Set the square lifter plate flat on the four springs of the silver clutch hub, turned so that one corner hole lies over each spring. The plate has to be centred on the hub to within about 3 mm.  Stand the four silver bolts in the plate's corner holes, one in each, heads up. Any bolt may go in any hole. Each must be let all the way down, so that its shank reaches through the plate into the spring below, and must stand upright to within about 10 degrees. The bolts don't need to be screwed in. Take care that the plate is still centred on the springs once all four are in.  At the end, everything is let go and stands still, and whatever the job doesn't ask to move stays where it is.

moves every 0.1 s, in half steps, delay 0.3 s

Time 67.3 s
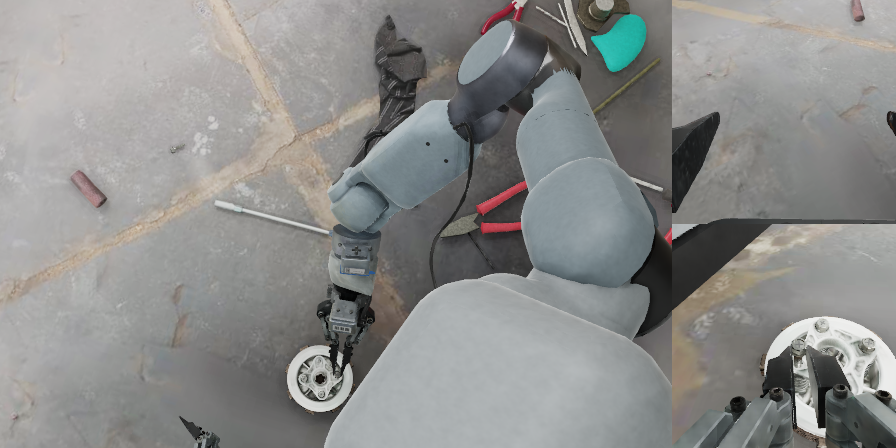C576 R499848269486554417401497514010e557734352 L433807246443558558570498571102e538732142

hold
hold
hold
R500506500
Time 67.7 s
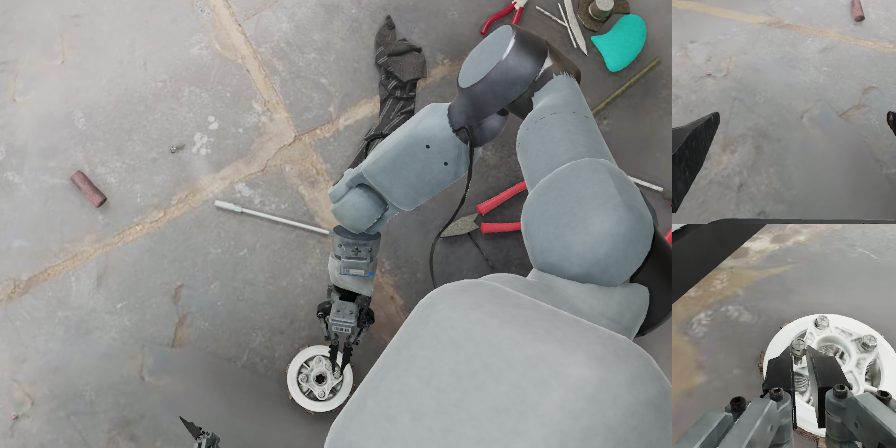C576 R499849269486554417401497514010e557735351 L433807246443558558570498571102e538732142

R500510500
R500510500
R500508500
R500506500500500500514
R500504500500500500511
R500502500500500500507
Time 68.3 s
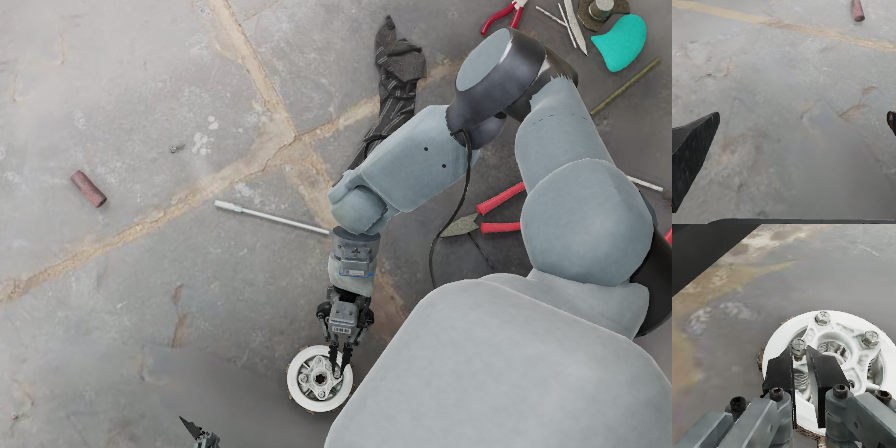C576 R499851269487554417401497514010e557736351 L433807246443558558570498571102e538732142

hold
hold
hold
R500480510500500500519
